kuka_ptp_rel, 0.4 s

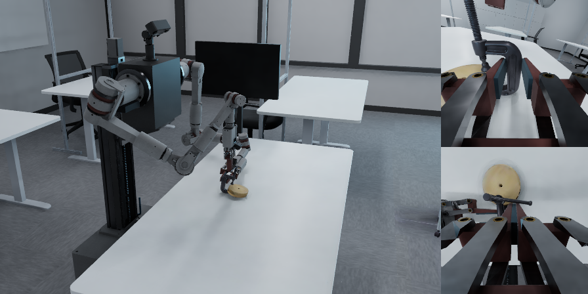R joints 150 -100 -126 -84 36 134 54, 393 -43 139, 1 0 -100, 1 -100 0, 0. L joints -84 -85 116 -105 -81 66 68, 357 -7 64, -2 -99 -12, -98 -1 19, 21. Camera 954 -1671 865, -33 88 -34, 94 35 0

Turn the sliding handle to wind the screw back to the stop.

R: PTP_REL {A1 1.21, A2 0.29, A3 -0.10, A4 2.89, A5 -0.05, A6 -1.79, A7 -1.48}
L: PTP_REL {A1 0.00, A2 0.00, A3 0.00, A4 0.00, A5 0.00, A6 -0.02, A7 -0.12}
L: GRIP(0.0)
